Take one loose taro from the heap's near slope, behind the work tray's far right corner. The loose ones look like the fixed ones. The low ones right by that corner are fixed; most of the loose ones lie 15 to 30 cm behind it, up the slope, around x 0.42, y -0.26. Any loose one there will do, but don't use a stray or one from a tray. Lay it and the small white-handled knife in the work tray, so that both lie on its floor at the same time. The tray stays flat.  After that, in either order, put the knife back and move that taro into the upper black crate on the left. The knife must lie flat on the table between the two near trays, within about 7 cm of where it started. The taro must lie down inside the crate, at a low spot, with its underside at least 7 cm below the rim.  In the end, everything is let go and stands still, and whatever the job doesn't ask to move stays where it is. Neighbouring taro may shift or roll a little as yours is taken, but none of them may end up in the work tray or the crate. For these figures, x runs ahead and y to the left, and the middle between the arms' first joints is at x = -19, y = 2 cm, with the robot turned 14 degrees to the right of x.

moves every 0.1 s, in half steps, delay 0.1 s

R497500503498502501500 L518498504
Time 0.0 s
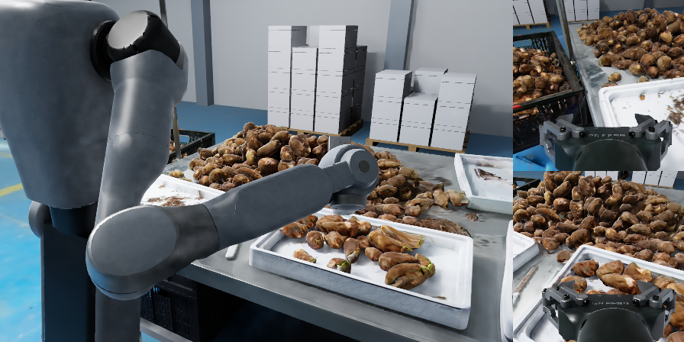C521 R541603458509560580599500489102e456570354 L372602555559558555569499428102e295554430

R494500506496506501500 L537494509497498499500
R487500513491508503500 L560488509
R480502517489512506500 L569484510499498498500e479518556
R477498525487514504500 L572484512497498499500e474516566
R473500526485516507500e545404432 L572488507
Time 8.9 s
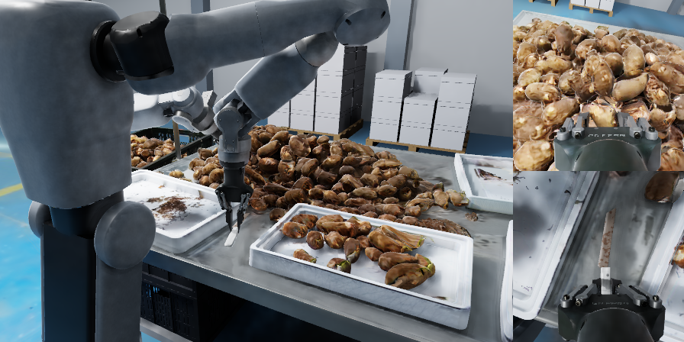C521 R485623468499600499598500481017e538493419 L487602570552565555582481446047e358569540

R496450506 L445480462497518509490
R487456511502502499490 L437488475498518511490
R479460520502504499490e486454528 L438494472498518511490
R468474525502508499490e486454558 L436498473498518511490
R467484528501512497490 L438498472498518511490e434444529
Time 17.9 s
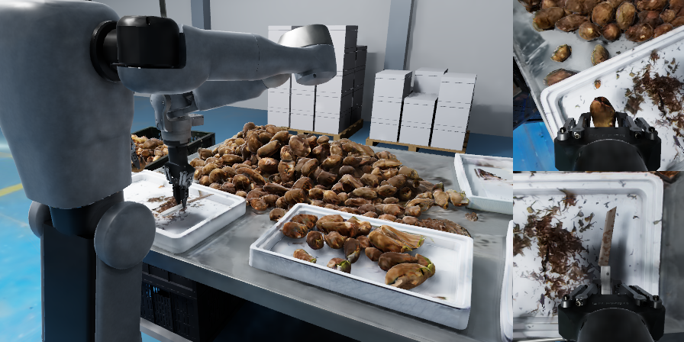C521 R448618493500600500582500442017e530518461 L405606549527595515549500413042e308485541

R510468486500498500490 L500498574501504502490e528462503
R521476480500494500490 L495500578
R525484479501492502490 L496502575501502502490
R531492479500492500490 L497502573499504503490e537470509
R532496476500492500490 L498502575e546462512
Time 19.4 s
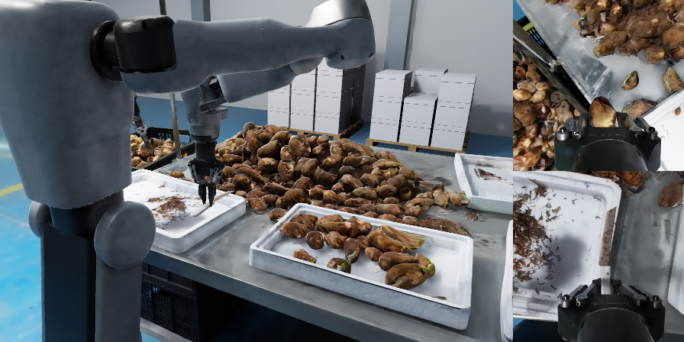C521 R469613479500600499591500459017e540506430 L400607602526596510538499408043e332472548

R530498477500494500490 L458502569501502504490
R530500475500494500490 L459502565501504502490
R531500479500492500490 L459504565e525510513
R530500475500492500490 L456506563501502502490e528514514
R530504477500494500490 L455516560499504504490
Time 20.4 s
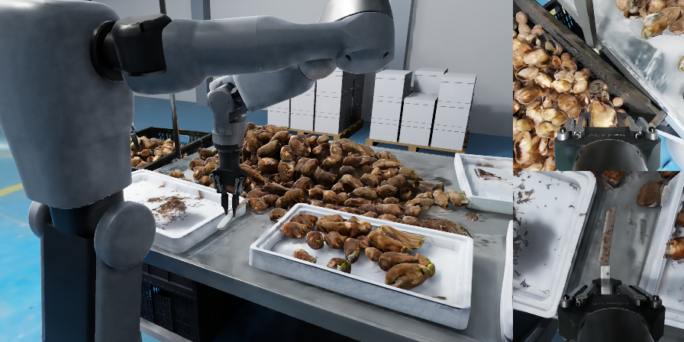C521 R483617470500600500596500471017e540506409 L382618628524597509534500406043e342486556

R505538490 L497566509
R502538493e504498524 L498568507e503560514
R499540496e503496533 L501568504e500562513
R503538497 L499568504
R501538496 L499570504
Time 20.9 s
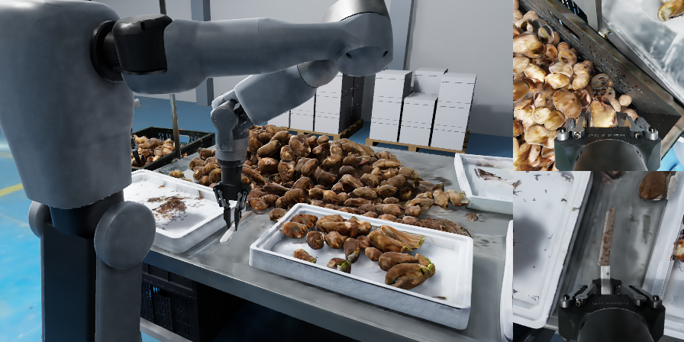C521 R484626469500600500596500471017e540507412 L382636629524597509533500406043e345500560

R498534494 L501564504
R499522496 L501540504
R499514496e500492519 L499532504
R499510498e500490519 L502534506
R502506499 L502536499e502540499
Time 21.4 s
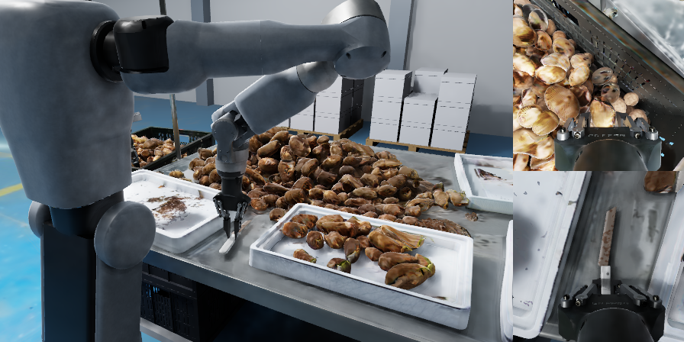C521 R484632469499600500596500471017e540508416 L381648630524597509534501406043e348510561

R503506501 L502528499e498532501
R501504502 L501514502
R499504498 L498514501
R499504498 L503514501
R499504498 L503514497
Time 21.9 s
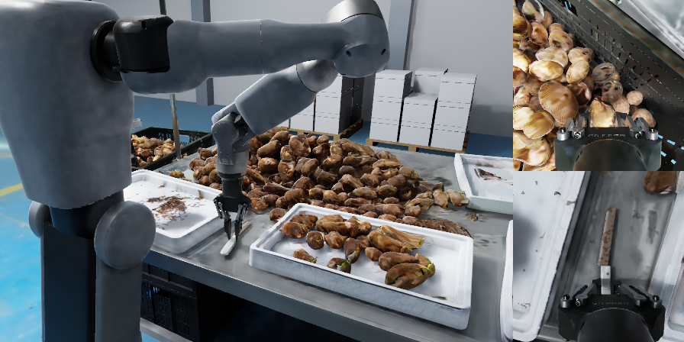C521 R484633469500600500596500471017e541507418 L381653630524597509534501406042e349515561

Re499492511 L502512499
Re500490513 L504510501
R502502499 L504512499
L504510499
L503508497
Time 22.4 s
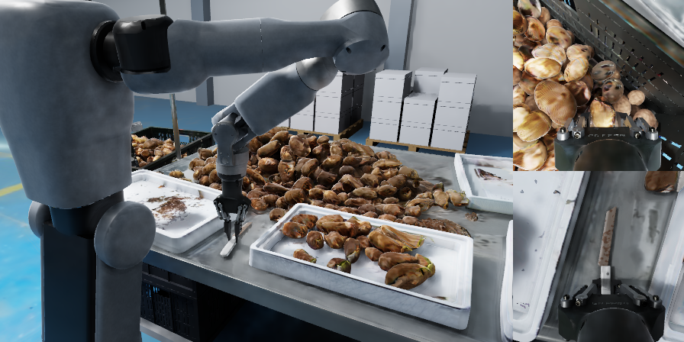C521 R484633469500600499596500471017e540506419 L381656630524597509534501406042e350518561

L504504499
L504502499
hold
L503500497
L503500497
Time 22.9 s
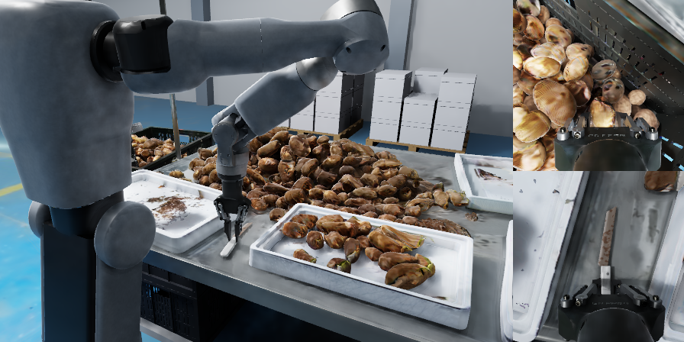C521 R484633469500600500596500471017e540506419 L382656630524597509533501406042e350519561

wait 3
R498500501500500500521 L500500500498502501522
R498500501500500500521 L500500500498502501522
R500500500500500500518 L497500503501500502520
R499500498500500500505 L496502499500500500508
L497500503
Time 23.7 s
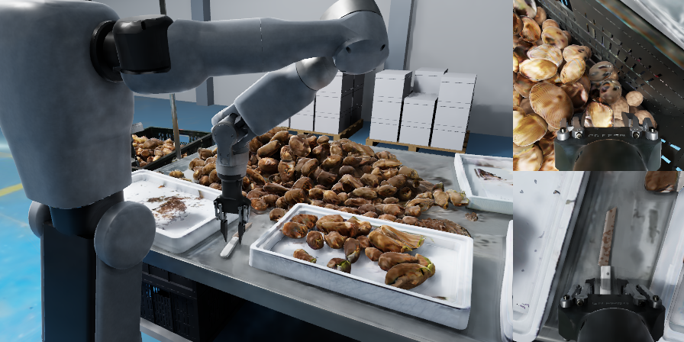C521 R484633469500600500596500471036e540506419 L382656630524597508533500406062e350519561

L495500504
L495500504
L497500503
R500492500 L494480500
R500486500 L489460498
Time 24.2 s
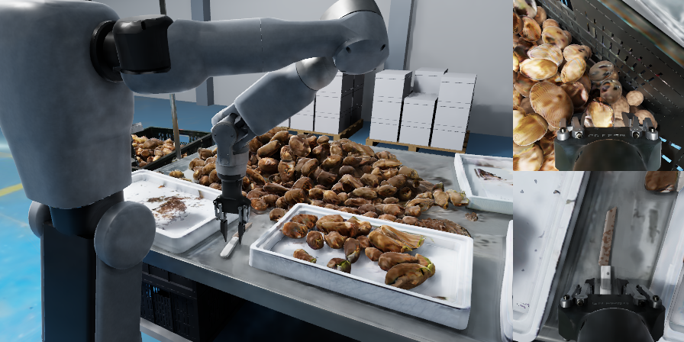C521 R484633469500600500596500471036e540506419 L382656630524597508533500405062e350518561

R500474500 L488440496
R499466503 L489434493
R499460504 L495436485
R499460504 L496436482
R499460503e496472487 L499434484e453452486
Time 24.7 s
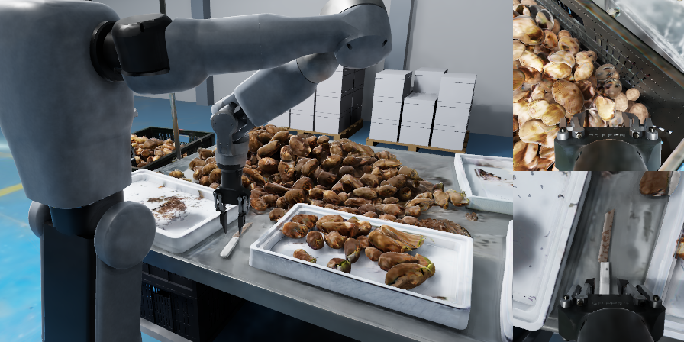C521 R484626468500600499596500471036e540503415 L378640630524597510533501406063e343505560

R499460503e494468489 L499434484e453456484
R501466502 L509442484
R501474502 L511454488
R500482500 L504468486
R501484502 L502476489
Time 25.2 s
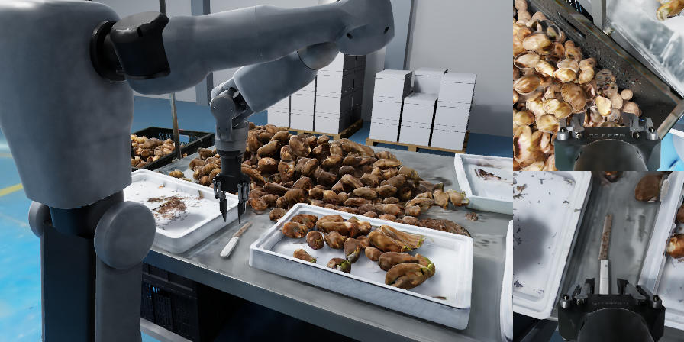C521 R484618468500600500596500471036e539498412 L376624629524597509533501406063e335495557

R501490502e497482505 L504486488
R501492502e497480509 L503488491
R500494500 L502488489
R498494501 L503488491
R498496501 L503492491
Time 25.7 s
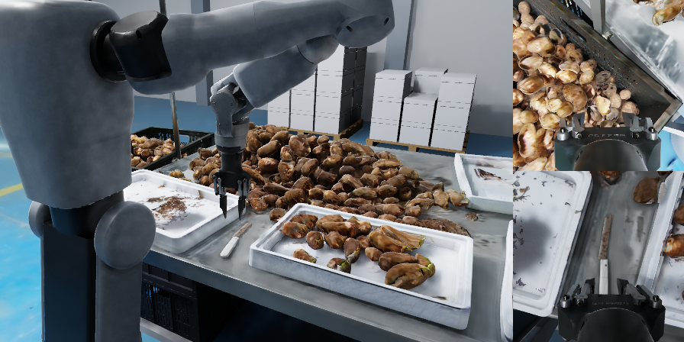C521 R484616469500600500596500471036e539495411 L376621629524597509533501406063e333492556

R500496500 L503492491
R500496500 L503490491
R500494500e497482509 L503490491
R500496500e496478512 L503494491
L505500490
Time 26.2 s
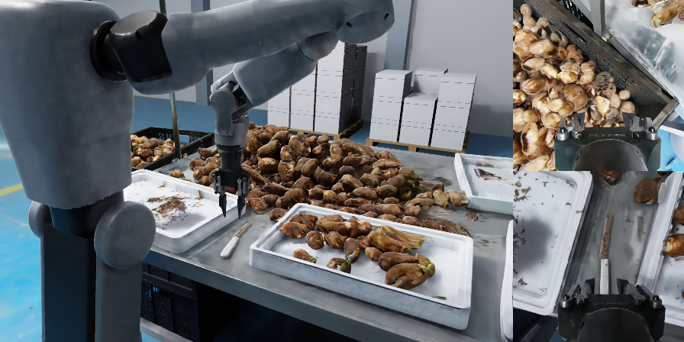C521 R484615469500600500596500471036e538494412 L376618629524597509533501406063e332490555

L503502491
L504502492
L504502492
L504502492
L503502495
L503502495
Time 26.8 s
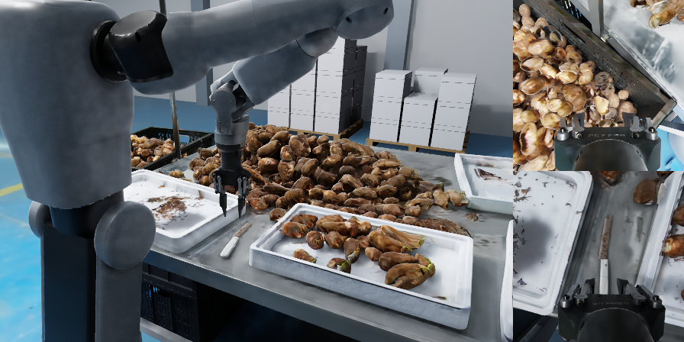C521 R484615469500600500596500471036e538492413 L376618628524597509533500406063e332490555

hold
hold
hold
hold
hold
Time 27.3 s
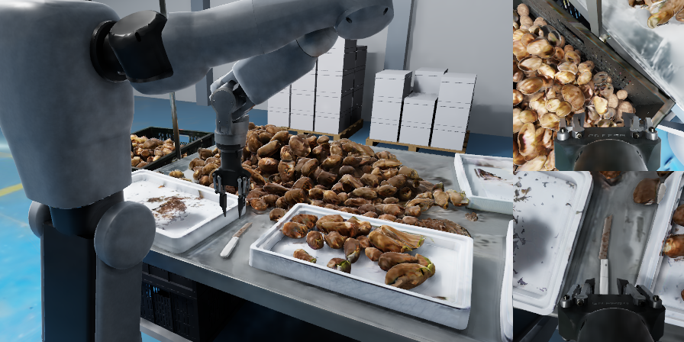C521 R484615469500600500596500471036e538492413 L377618628524597508533500406063e332490555

hold
hold
hold
hold
hold
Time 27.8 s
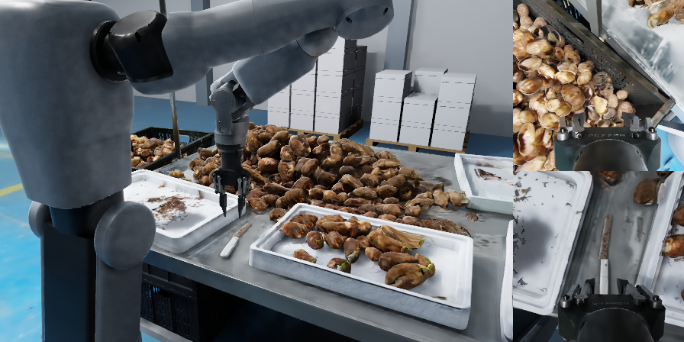C521 R484615469500600500596500471036e538492413 L377618628524597508533500406063e332490555

hold
hold
hold
hold
